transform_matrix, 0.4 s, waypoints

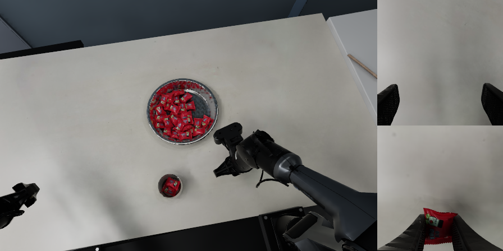R 198 -200 51, -2 -2 -100, 25 -97 1, 25. L 202 367 160, 42 4 -91, 40 -90 14, 84. Camera 115 -43 760, 31 -5 -95, -18 -98 -1
right matrix: 0.968 0.250 -0.020 0.198 0.250 -0.968 -0.016 -0.200 -0.024 0.010 -1.000 0.051; gripper: 0.025
left matrix: 0.813 0.404 0.418 0.202 0.426 -0.903 0.044 0.367 0.396 0.143 -0.907 0.160; gripper: 0.084

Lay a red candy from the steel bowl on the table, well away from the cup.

right matrix: 0.972 0.234 -0.013 0.183 0.234 -0.972 -0.012 -0.205 -0.016 0.009 -1.000 0.031; gripper: 0.021
left matrix: 0.814 0.405 0.417 0.202 0.426 -0.903 0.045 0.367 0.395 0.141 -0.908 0.160
